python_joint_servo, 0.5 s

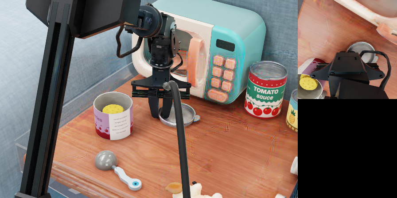R joints 15 31 -3 0 60 -17, 381 105 15, 1 0 -100, 53 -85 1, 8. Camera -163 -275 495, 66 49 -57, 60 -80 0
arm.servo_j([0.268, 0.532, -0.048, 0.007, 1.047, -0.294])
arm.gripper.move(0.008)

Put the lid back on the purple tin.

arm.servo_j([0.314, 0.317, -0.072, 0.095, 1.324, -0.370])
arm.gripper.move(0.000)
